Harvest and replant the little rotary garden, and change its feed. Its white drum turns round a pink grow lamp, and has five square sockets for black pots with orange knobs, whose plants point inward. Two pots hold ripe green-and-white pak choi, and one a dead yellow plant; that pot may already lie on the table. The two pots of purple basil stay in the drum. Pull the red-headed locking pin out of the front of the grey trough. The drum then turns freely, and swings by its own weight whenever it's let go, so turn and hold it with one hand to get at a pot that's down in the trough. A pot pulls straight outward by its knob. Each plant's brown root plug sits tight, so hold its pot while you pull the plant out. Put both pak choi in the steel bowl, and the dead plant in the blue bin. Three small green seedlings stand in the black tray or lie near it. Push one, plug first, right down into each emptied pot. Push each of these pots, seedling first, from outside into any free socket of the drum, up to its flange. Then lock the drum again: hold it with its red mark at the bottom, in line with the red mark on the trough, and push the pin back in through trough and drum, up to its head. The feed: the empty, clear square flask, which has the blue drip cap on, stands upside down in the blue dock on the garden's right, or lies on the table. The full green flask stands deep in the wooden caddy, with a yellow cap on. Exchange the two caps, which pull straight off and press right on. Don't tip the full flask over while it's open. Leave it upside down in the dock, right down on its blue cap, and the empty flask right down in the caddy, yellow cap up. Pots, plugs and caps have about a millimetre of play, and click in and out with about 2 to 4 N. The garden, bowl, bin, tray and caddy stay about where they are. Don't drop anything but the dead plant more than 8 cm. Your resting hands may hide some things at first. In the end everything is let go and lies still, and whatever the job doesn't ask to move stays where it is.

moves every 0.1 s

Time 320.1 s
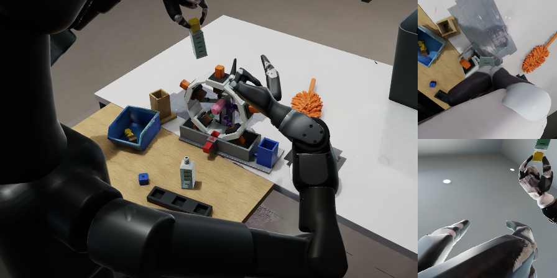C541 R519615446500460592402517507051e543658353 L492621503523597496593479530024e409613475

L540453455502514494490
L536456451501514494490
L534458448500514495490
L531462445500514497490e525470484
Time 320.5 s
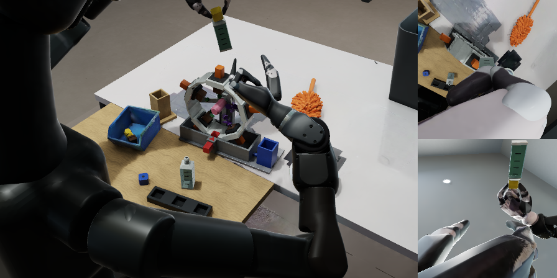C541 R519615446500460592402517507051e543658353 L506606484528596491596474512024e419605470

L529463443500514498490e524467482
L523464445502512501490
L520466444503511503490
L514472449503509504490
